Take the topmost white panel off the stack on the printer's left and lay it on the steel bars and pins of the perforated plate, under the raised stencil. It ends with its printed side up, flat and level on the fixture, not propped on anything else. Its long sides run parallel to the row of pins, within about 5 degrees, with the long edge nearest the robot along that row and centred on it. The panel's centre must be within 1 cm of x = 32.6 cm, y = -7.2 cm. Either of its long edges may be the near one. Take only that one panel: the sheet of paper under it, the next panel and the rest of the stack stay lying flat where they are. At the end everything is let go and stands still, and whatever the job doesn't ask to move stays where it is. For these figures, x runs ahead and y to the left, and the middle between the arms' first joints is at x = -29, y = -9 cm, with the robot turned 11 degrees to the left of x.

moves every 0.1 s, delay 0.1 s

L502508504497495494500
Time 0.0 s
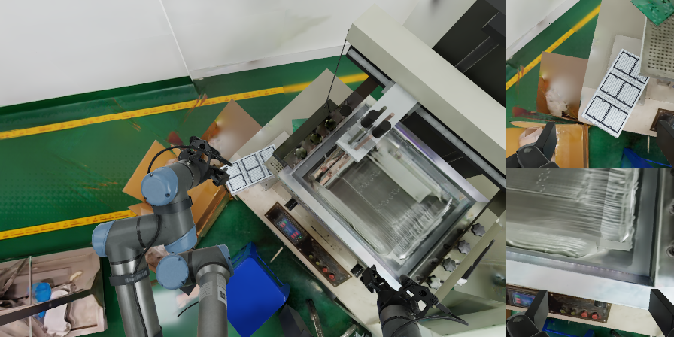C577 R594727229526587543583503444088 L470731310525588541584501446087

L504515508494489488500
L507528516487480479494
L509535520483474473494
L510542523475470470491
L511543523470470470500
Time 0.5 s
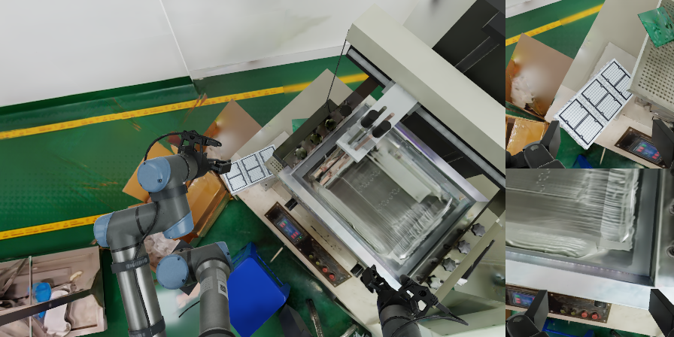C577 R594727229526587543583503444088 L473743316542584534590463478081

L511543523464471473493
L512542523461471476500
L512540522457473482495
L512539522455474485500
L512538520453476492500
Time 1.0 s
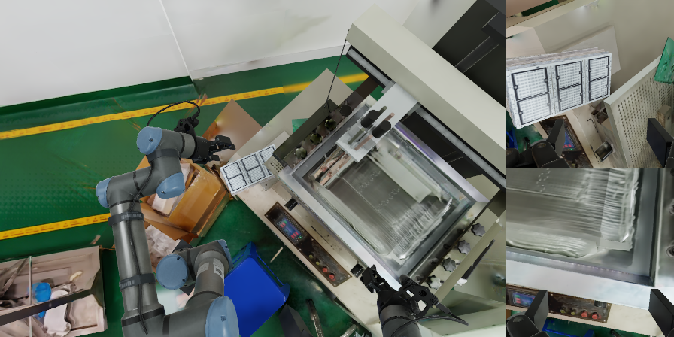C577 R594727229526587543583503444088 L478762327563577506566443549073

L512537519452477496500
L512536518451479502500
L512535518451480506500
L512535517452482513500
L512534516453483517500
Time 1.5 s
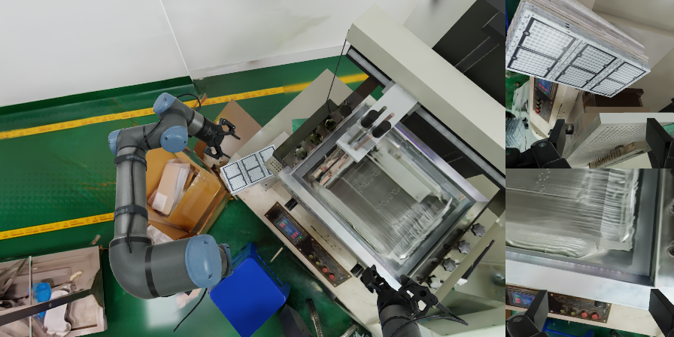C577 R594727229526587543583503444088 L483779335565570470539503592073

L511535515456484522500
L511535514458485526500
L510537511461487531500
L510539510463488534500
L510543503470490533500
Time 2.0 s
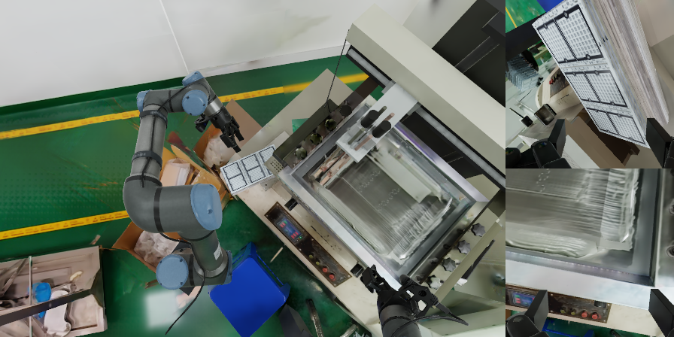C577 R594727229526587543583503444088 L488795341547563438500570571073

L510545499475492531500
L507535493486495519500
L505524494494498509500
L502510495
L502503499
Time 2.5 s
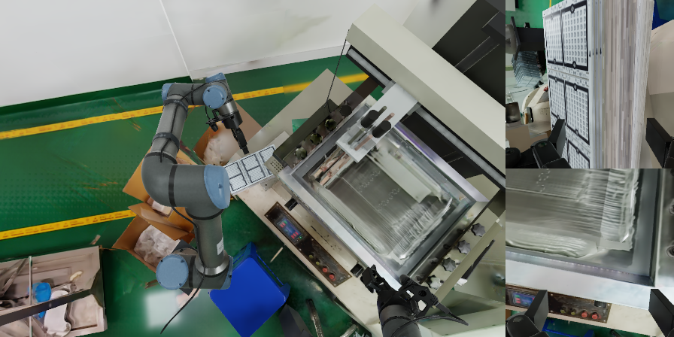C577 R594727229526587543583503444088 L491809340535559427474581553073

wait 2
L502503496
L504505493
L506511487
L508513485
L507515486
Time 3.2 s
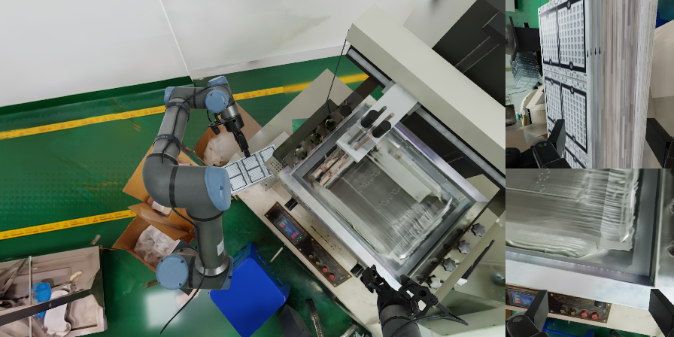C577 R594727229526587543583503444088 L493813336535559427474581553073

L505514491
L502511496
L502508498
L500504502
L498502505
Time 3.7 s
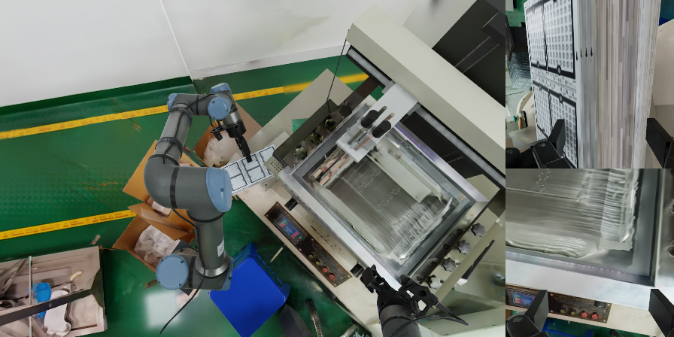C577 R594727229526587543583503444088 L494817334535559427474581553073

L495502511
L493501514
L493502513
L494501510
L496501506
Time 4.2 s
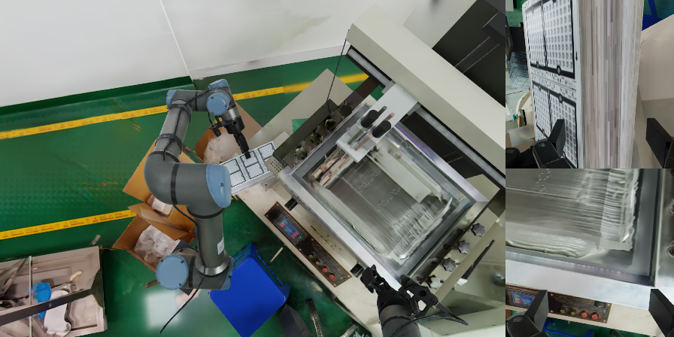C577 R594727229526587543583503444088 L492817338535559427474581553073

L498501503
hold
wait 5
L499498501496500498500
L500494501492500497500
L500488501485499493491
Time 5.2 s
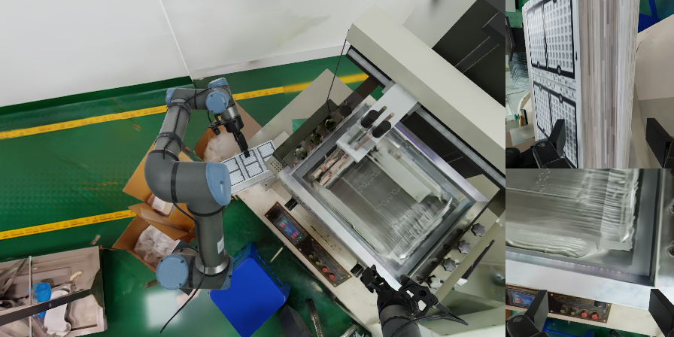C577 R594727229526587543583503444088 L492817339536557426475582551073

L500485500480499491491
L500486501477499489478
L500488501476500489486
L500490500477500489473
L500492500477500489486
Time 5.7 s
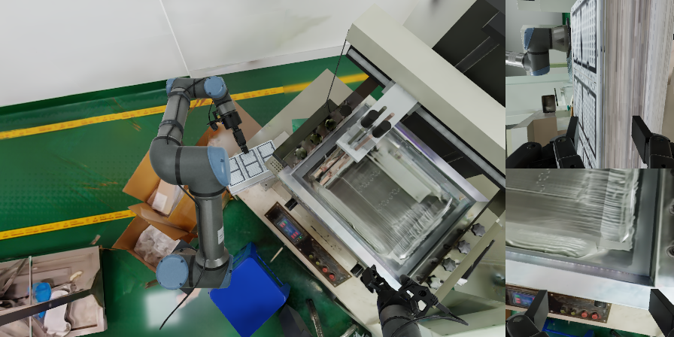C577 R594727229526587543583503444088 L492810339543519412491598517049

L500495500483500492474
L500497501488499494487
L499499500495499497477
L500500501498499499489
L500501501500500500490
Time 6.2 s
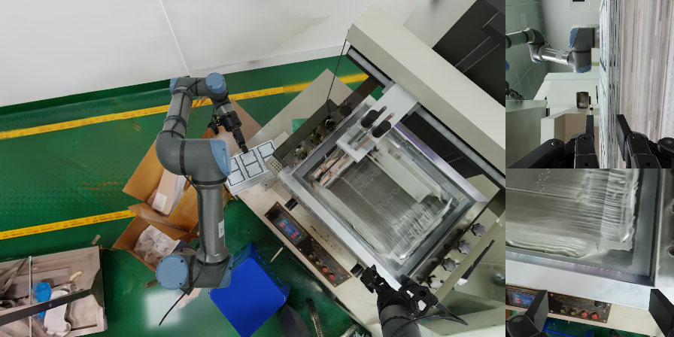C577 R594727229526587543583503444088 L492808339544500410500600500012

hold
hold
hold
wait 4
L500500500500500500488
L500500500500500500488
